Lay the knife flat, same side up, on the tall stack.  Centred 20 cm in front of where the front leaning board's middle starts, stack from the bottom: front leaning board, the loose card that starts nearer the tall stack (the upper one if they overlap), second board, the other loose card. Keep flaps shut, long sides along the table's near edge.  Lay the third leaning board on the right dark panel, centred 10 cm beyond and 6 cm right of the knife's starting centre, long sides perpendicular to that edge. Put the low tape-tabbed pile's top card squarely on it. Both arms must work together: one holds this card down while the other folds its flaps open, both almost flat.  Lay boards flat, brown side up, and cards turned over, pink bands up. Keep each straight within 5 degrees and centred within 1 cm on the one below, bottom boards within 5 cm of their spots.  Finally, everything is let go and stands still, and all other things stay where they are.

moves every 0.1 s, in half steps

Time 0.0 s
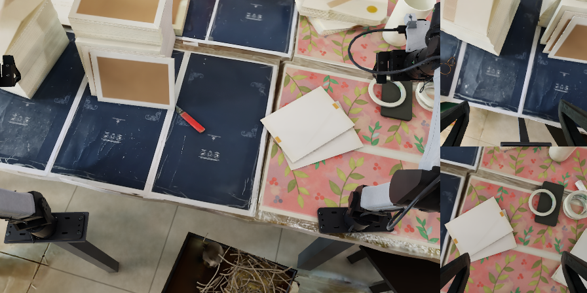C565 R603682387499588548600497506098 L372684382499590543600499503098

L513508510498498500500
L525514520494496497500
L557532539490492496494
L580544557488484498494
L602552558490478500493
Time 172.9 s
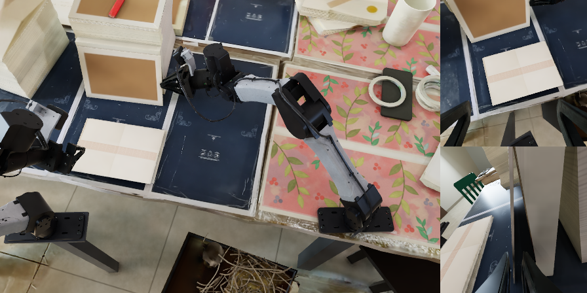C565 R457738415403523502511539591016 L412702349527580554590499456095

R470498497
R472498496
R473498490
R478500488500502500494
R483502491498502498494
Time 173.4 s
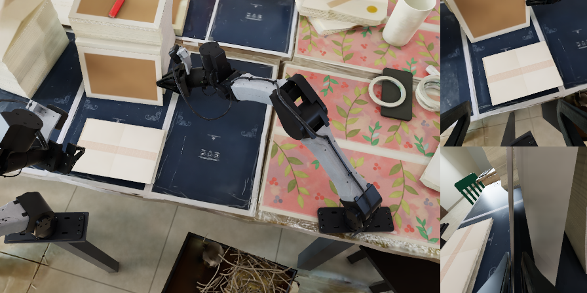C565 R455738416403523501510539592013 L412702349527580554590499456095

R485504492498502498492
R487502492500502500495
R487502492
R491504495
R491504495
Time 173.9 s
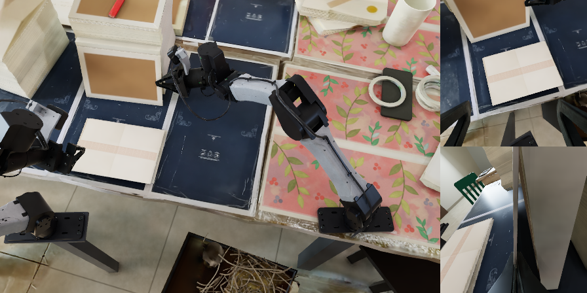C565 R454738415403523501510539592003 L412702349527580554590499456095

R495504495
R496502497498502500496
hold
hold
hold
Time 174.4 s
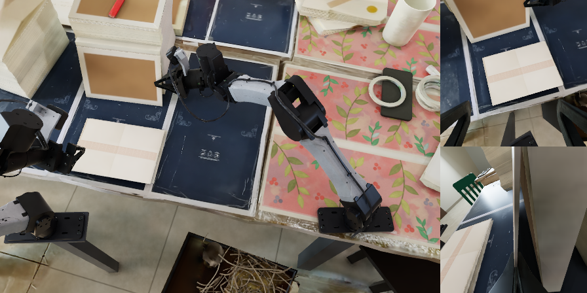C565 R453738415403523502511539591002 L412702349527580554590499456095

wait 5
R501494496
R501490494
R500472488498500500499
R499454482494500501499
R497418467477500503499
R497380455463500506499
R509346445448500512499
R521318441439500517499
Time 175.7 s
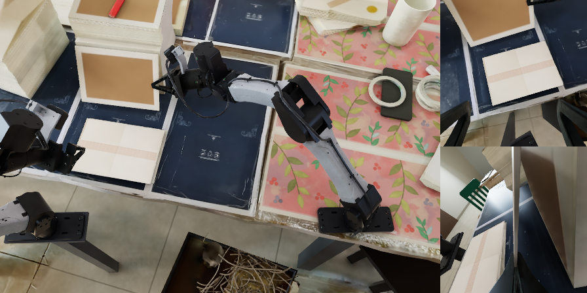C565 R453730409403524500514558580002 L412702349527580554590499456095

R555320432438498519499
R581336423440494519499
R603366413443492517499 L517502507502506498500
R616388407445490516499 L532502513503514496500
R628408406446492512499 L572508529509536491493
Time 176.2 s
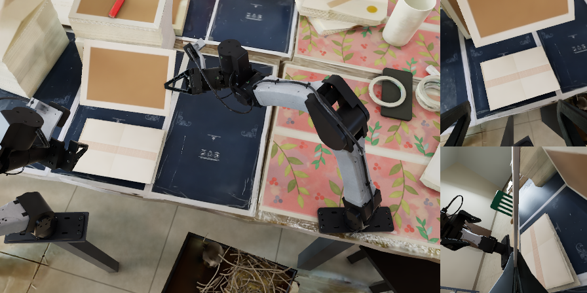C565 R468708392401514492507584553002 L416700351532576556588497453094

R631418409448492510499 L603516540512558490493
R628432402452490511499 L617528544521578493490
R627444398454488509499 L625532544531592497493
R624464392452488507499 L616526534549600497490
R622474391455488505499 L606520524561604497492
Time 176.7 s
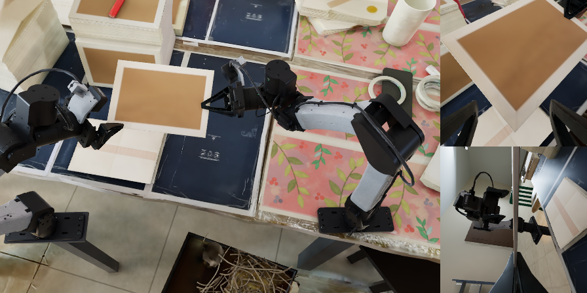C565 R492701372401505486502597525002 L440698367564555553560507420078

R616486392457488503499 L581516511577602500489
R611494396461488502499 L567512498589600500493
R586498418469488501499 L545518481599594503490
R564494439477490503499 L527516468609590503493
R537492467488494502499 L508524451617584502490
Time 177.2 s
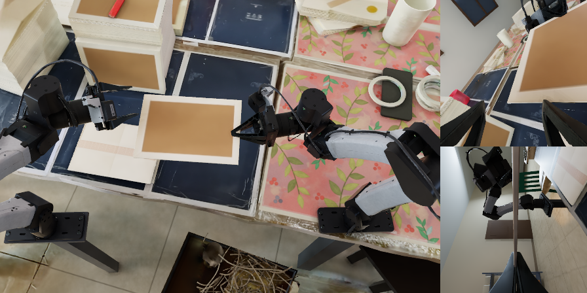C565 R509702355402501480501600502002 L450695373591521537516563424061

R525490482494496501499 L494530436621580503492
R517486493 L480540420619572502490
R515486494503498505499 L471542413617566502494
R515488494506498503499 L470546418591554502495
R515490494506498503499 L474542429568542502500
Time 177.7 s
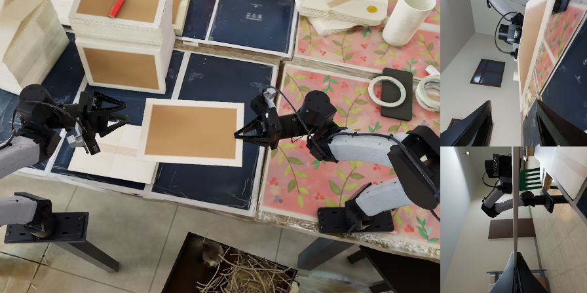C565 R511702354402500480501600499002 L446699364600502509499599487049

R511490496506498503499 L484532447538528502500
R507496497 L489524464520518501500
L493520477506510501500
L492522485
L494520489
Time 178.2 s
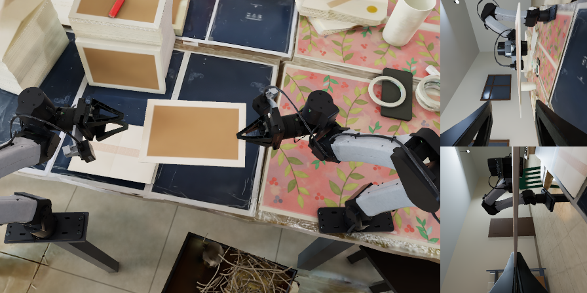C565 R512701353402500479500600500002 L445700360600501500499600502049

L494520489
L495514493
L497508495
hold
hold
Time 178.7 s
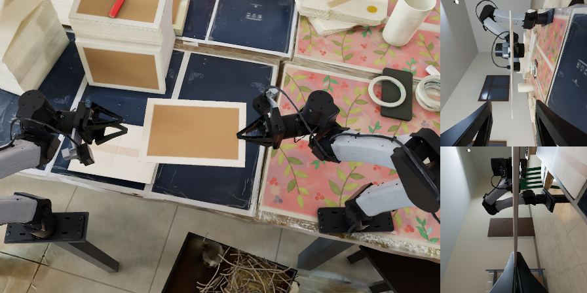C565 R512701353402500479500600501002 L444702359600502499498600500049

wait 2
L510500498
L519500495
L540500490496498499500
L559498487494496499500
L560498493494492499500
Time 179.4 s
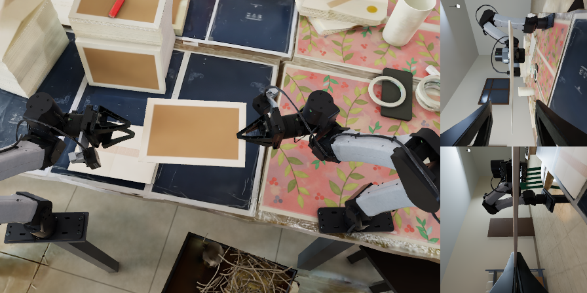C565 R512701353402500479500600501002 L450702356600501496499600500048

L554498502494490499500
L547500509494490499500
L545496511494490499500
L535490511498492498493
L528484512500492498493
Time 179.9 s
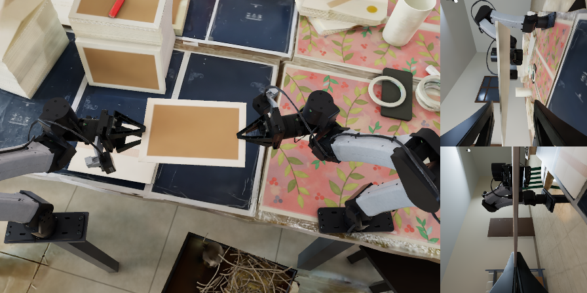C565 R512701353402500479500600501002 L457705355600502498498600497044

L520482513500494498479
L515480510501496496482
L513480510501498496492
L513480508
L511480506
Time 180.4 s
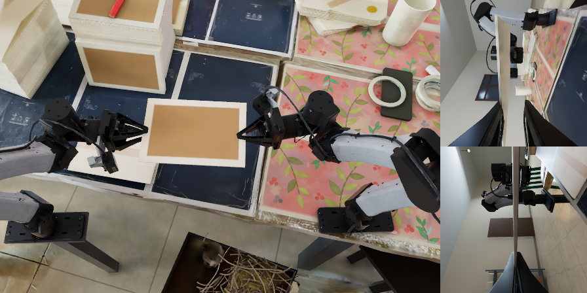C565 R512701353402500479500600501002 L458704355600502500498600497025

L511480506
L509484505500498498483
L505490505500498500483
L504496503500500500493
hold
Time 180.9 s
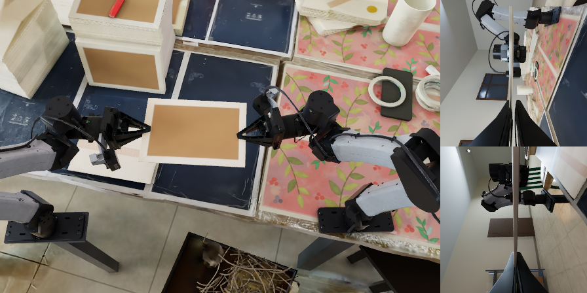C565 R512701353402500479500600501002 L460702356600501501499600497007

hold
hold
L500498500500500500493
L500500500500500500493
hold
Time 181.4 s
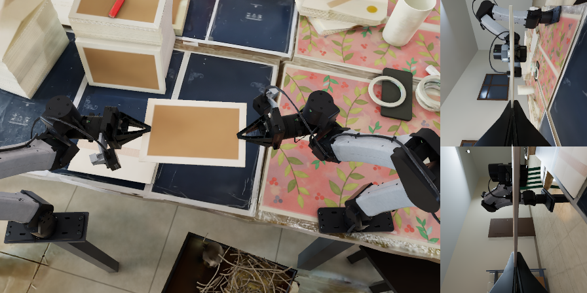C565 R512701353402500479500600500002 L460702356600501501499600498002

hold
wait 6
R498498500502500500514
R498498500502500500507
hold
hold
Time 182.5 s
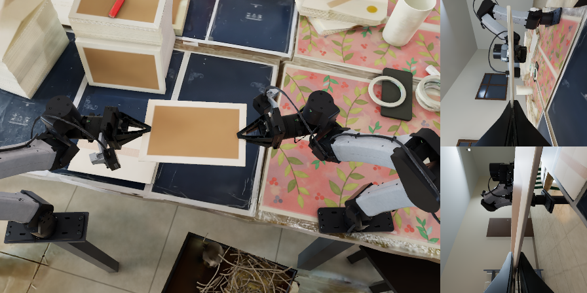C565 R512701353402500479499600503007 L460702356600501500499600495002

hold
hold
hold
R502498502496500499515
R504498503496500499515
R522498501494500499516
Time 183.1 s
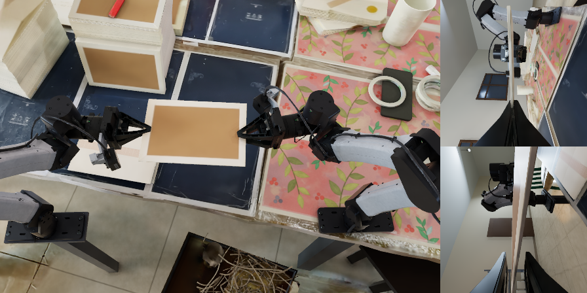C565 R512701353402500479499600502023 L460702356600501500499600497002

R538498502494498499509
R560502505494498497505
R575514501493496495500
R565520524507504493500
R547522548521510493500
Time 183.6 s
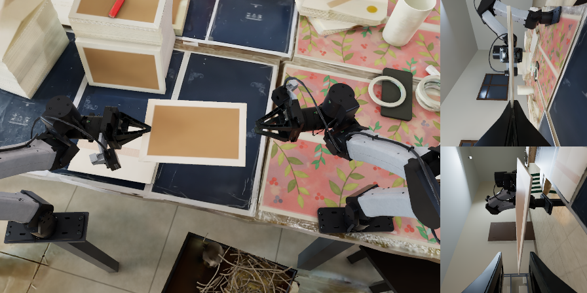C565 R523699359401501484501600500030 L460702356600501500499600497002

R527518587552518492507
R512504619580524490507
R514510634598524481508 L507502505498494502499
R519518639605524474506 L516504513497486504498
R532526634611518464508 L534510528495470507498
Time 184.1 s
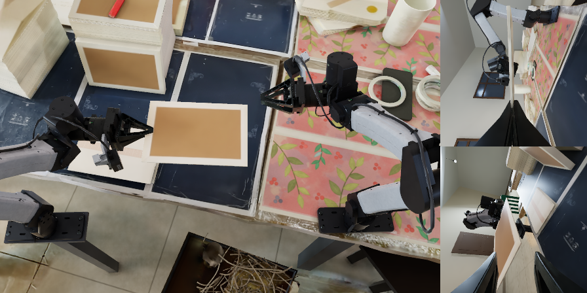C565 R527701381401517502517592535042 L462704356600504503496600494002

R541532630612510457505 L548508544496454510498
R553538617609500450507 L557502561498440512498
R560538606608492444505 L561494578500432512498
R569540592603480439507 L563488593500424510498
R577542581597470436505 L560490598498420512498
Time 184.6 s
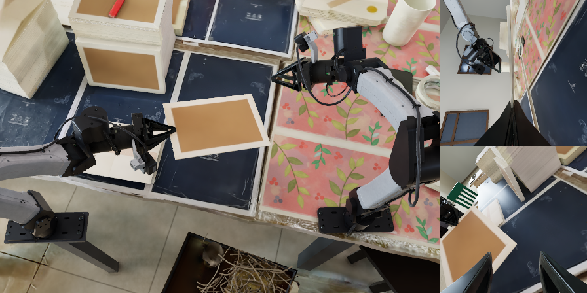C565 R538705401411543518540552575052 L475712362593519532485598485002

R579542565589460437507 L559494600494416511498
R581542551580452438505 L559490600494412511498
R565534536565454449500 L561488601493410509498
R550530528552460462500 L560488598493408509498
R529526519532472477500 L552482593495410505498
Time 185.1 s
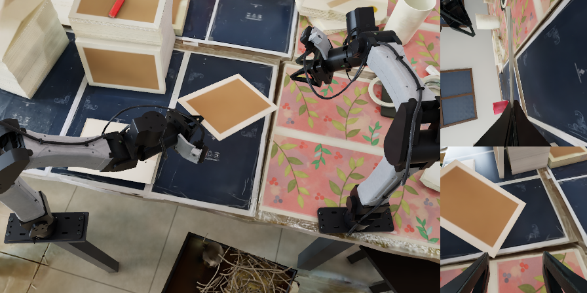C565 R551708407424562519529506595058 L491719376563539568475592470002

R516524513518482487500 L547478586498412502498
R509524509507490493500 L543474575500420498498
R507522505501496496500 L540472567503428494498
R507522505 L534474556504438490498
R505520505 L529476547504446488498
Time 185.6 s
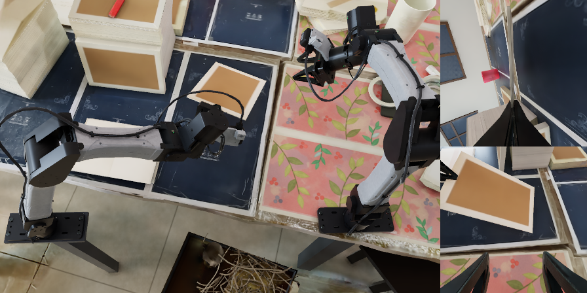C565 R552709408426564519524498597058 L501723387524547585478588458002

R505518505 L517490537506458487498
R502510502 L508502528507470483498
R502504500 L497518518506480487498
L494528513506488489498
L494524511504492490498
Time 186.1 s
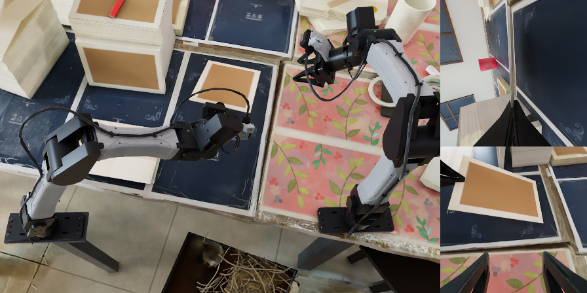C565 R553711409426565518524500597058 L503727391514544589488590458002

L487530508503494496498
L489522508500494498498
L491514509500494498498
L495508509500494498498
L495506507500494498498
L495506507
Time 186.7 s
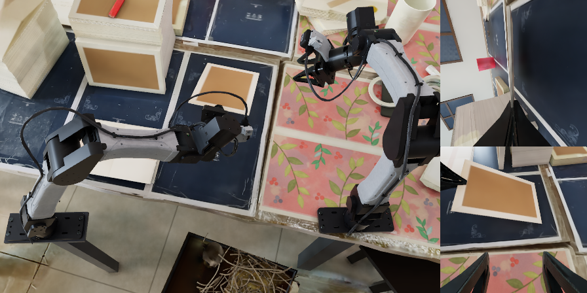C565 R553711409426565518524500597058 L502729390514543589489590458002

L495506509
L495504507
L497500504
L499496504
L500496502
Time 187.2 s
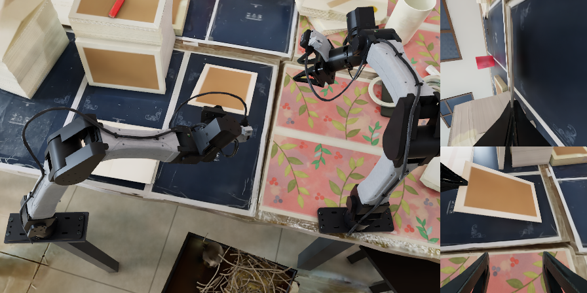C565 R553711409426565518524500597058 L502730391513543589490590458002

L502496502
L502496502
L502496502
L502496502
L502496502
L502496502
L502496502
L502500502
L504502503
L504510503502500500498
L506514503
L506512503
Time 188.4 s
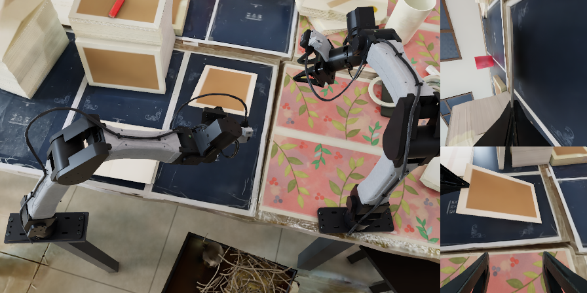C565 R553711409426565518524500597058 L502732391513543589490590458002

L504510503
L502506502504500499514
L502504500502500500505
L498506500502500502507
L496506497
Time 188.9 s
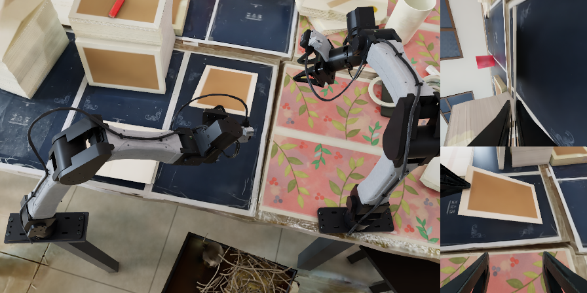C565 R553711409426565518524500597058 L502733391513542590492591459010

L498510498499502504518
L499512496499502504515
L499514496499502504525
L499518496499502504519
L499520496499502504528
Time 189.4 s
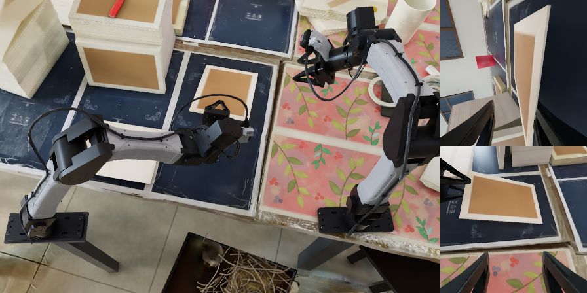C565 R553711409426565518524500597058 L503733391513541590492591459049

L497524495499502504520
L497528493499502504525
L495532493499502504517
L491542491499502506518
L491550491497502508511
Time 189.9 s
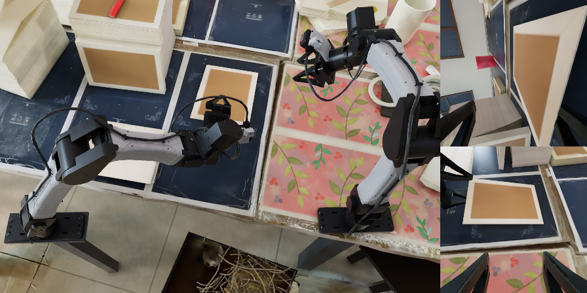C565 R553711409426564518524500597058 L503735392513540591493591460087

L489552482496502510510
L490546476497502508506
L487532466
L487520455
L490502448
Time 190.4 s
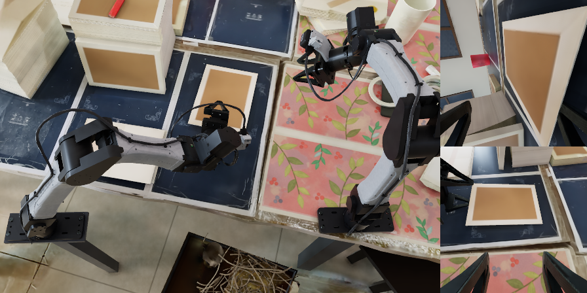C565 R553711409426564518524500597058 L501741389511542590490591459094

L490484446
L492450460
L492418472501500492500
L497406483504500488500
L504410488504500486500
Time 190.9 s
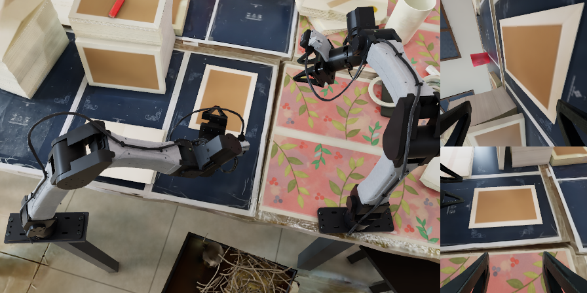C565 R553711409426564518524500597058 L499737384509543590486590458094

L508432489502502488500
L510448489502502488500
L508456489502502488500
L510456489502502488500
L510456489502502488500
L510456489502502488500
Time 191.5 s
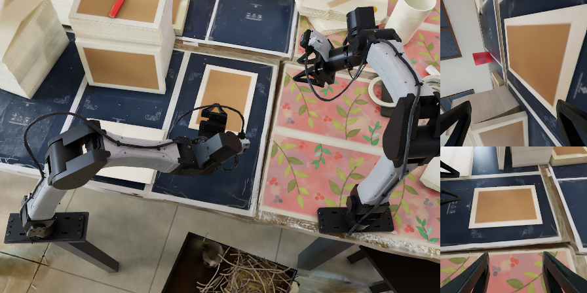C565 R553711409426564518524500597058 L499734384509543590487590458094

L510460489502502490500
L505472493501502494500
L503490496
hold
L500508500
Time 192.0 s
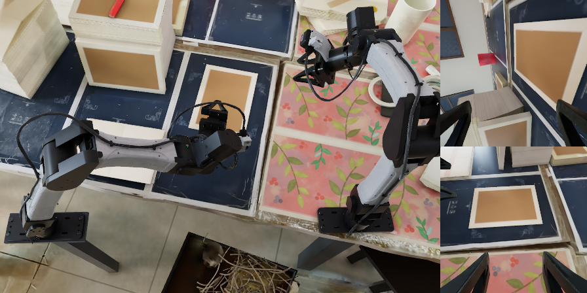C565 R553711409426564518524500597058 L500729383512542590491591459094

L500508500
L500506500
L500506500
L500506500
L500506500
L500506500
L500506500
L500506500
R515502508498506498500 L498494488498500484500
R532504515497512495500 L498482475495498469500
R572510531493528493500 L488458446486494431492
R602514546492540487500 L482432422477490397492
R632518551489550482500 L472416407468488370489
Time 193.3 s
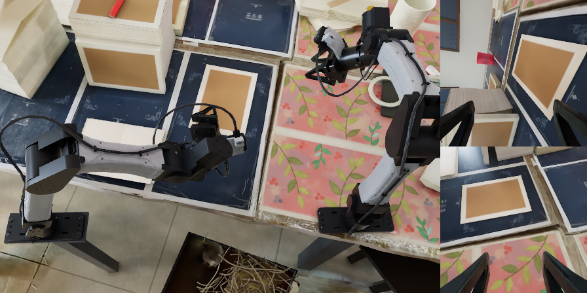C565 R565713413430567526538504592058 L499721374524540588523586455085

R642518550487554480500 L467416402457486358493
R651512546487556480500 L454436402445488356490
R654508540489556480500 L450450405437492357492
R658506528489558480500 L443464410428496361489
R659506518487558480500 L441470412424498365492
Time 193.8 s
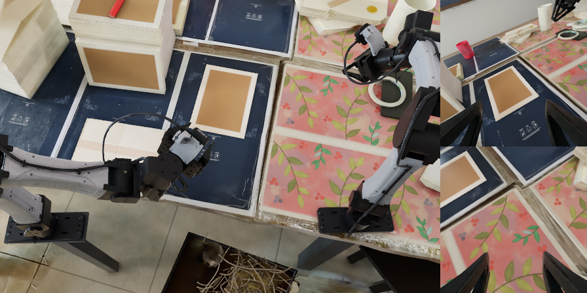C565 R595718418449576541571510570058 L490702354554529579579515440068

R661504507487558480500 L438480414415502368489
R662504501487558480500 L434488417411508371492
R662502487485558481500 L431498423404512376490
R659502478485558481500 L431506425401518381493
R659500468485558481500 L434514431397522391490
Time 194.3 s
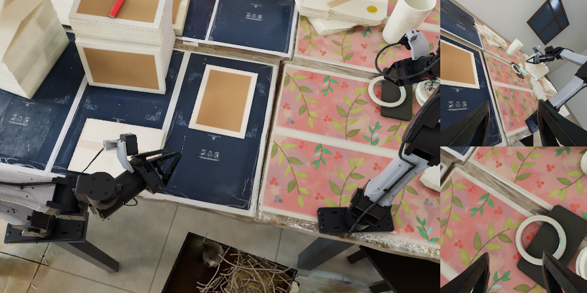C565 R626721414473584546593510536058 L474694339577509563546423455052

R656500459484558483500 L437524436398526399493
R654498449484558483500 L453526450415524422494
R651498440482558483500 L467530463434520445500
R646498430482558483500 L485530477458514471500
R644496421482558483500 L494528487476510488500
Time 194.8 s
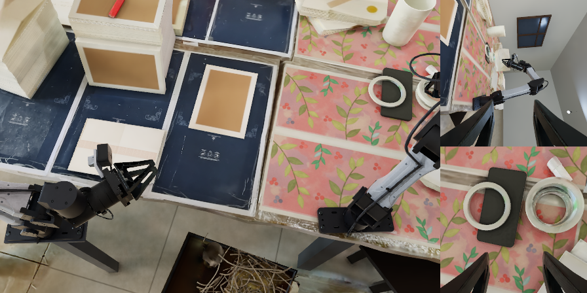C565 R655723401494590543600508496058 L465694332585497553500400494045

R638500416482556485500 L499526492488506498500
R634502418482556487500 L501528494496506501500
R633520440479550491500 L501530494499504506500
R631536462477548494500 L501530494501504506500
R627554489476542496500 L503522496501504506500
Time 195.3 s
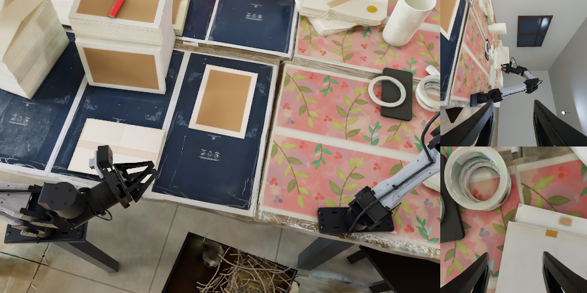C565 R680729388507595530592505462058 L465696331585497552498400498045

R621564501476538498500 L503514496
R598548505481530495500 L502506498
R577530502485522492500 L500506500
R551502498491514491500 L500504502
R537486498496508489500
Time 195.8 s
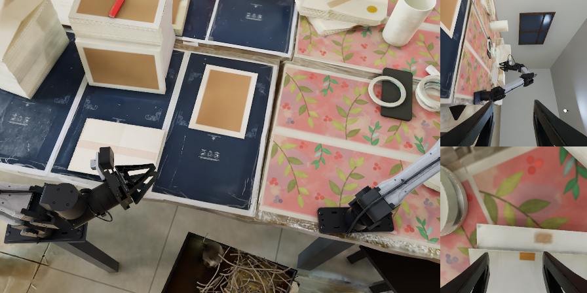C565 R692740389507598520585504448058 L465697330586499550500400498045

R527484496496504489500
R523486497496504489500
R521488497496502489500
R520488499496502489500
R516490498497500491500
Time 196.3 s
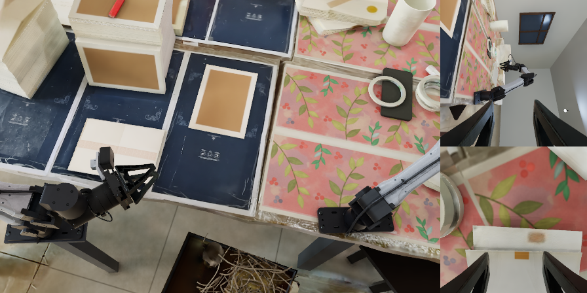C565 R694739389510598519585502447058 L465697330586499550500400498045

R512494500
R506500501
hold
hold
hold
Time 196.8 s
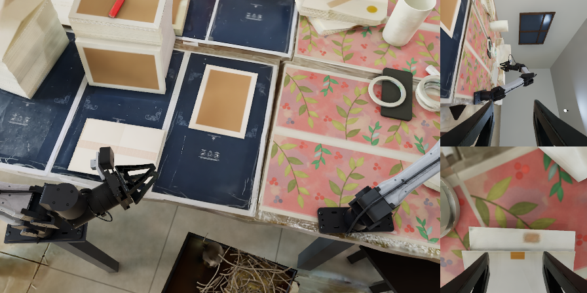C565 R695739388512598518585500447058 L465697330586499550500400498045

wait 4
R500508500502500500493
R500514500502500498493
R497534495502502500485
R488552488499502504488
R486548486499502506490
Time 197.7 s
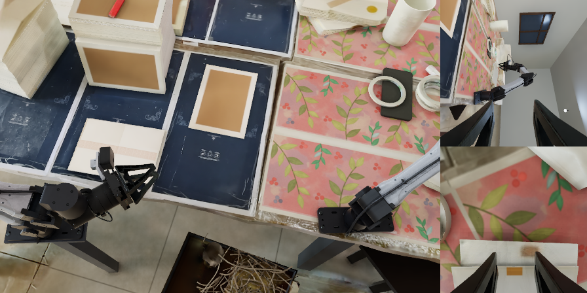C565 R697744390515597520585498447040 L465697330586499550500400497045

R486538486499504506495
R488528486497504506500
R486526486495502507500
R488524488495502507500
R488524488495502507500
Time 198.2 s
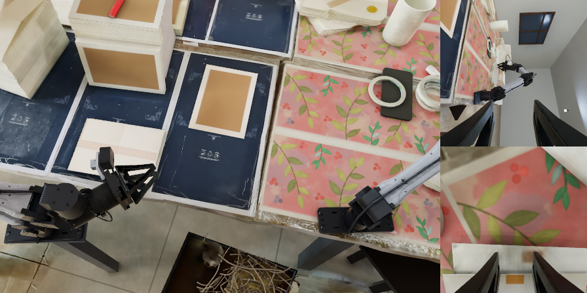C565 R697747389515597520584498446037 L465697330586499550500400497045

R488522488495502507500
R489516490497502506500
R489514490497502506500
R489512490497502506500
R489512490497502506500
R489512490497502506500
R489512490497502506500
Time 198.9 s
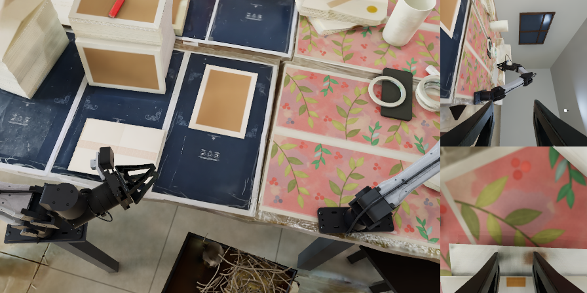C565 R697748389514597519584499446037 L465697330586499550500400497045

R493510493
R493508493
R495508493
R497506495
R497506495
R497506495
R499504496
R498504498
R498504498
R498504498
R498504498
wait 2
R497502495
R495500493
R492498487
